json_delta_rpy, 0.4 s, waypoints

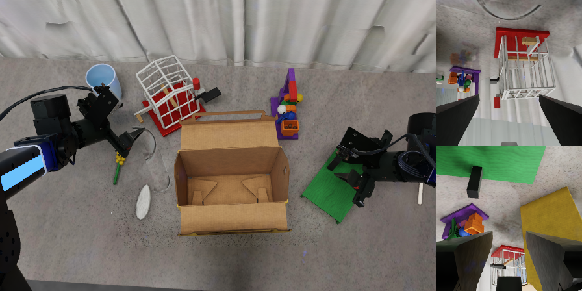R 385 -258 166, 27 48 -83, -86 51 2, 38. L 505 225 161, 59 -58 -57, 73 68 6, 83. Camera 138 -3 873, 39 2 -92, 2 -100 -2

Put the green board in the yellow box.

{"right": {"position": {"x": 36.5, "y": -40.9, "z": -51.6}, "rotation": {"roll": -3.6, "pitch": 0.7, "yaw": -9.1}, "grip": 0.46}, "left": {"position": {"x": 27.5, "y": 34.1, "z": -26.5}, "rotation": {"roll": -2.3, "pitch": -2.1, "yaw": 13.4}, "grip": 1.00}}
